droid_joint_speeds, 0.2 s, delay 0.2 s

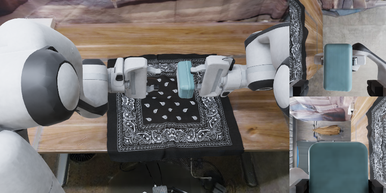R joints 15 22 -22 -131 88 84 -17, 488 -94 220, 2 100 -5, 0 -5 -100, 75. L joints 20 22 -23 -131 -86 99 107, 484 32 221, 0 -100 -2, -1 -2 100, 77. Camera 2 86 881, 53 -1 -85, -2 -100 0

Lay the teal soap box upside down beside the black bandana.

[0.01, -0.16, -0.21, 0.16, -0.72, 0.58, 0.28, 0.13, 0.05, 0.01, 0.04, 0.00, 0.06, -0.07, -0.03, 0.00]
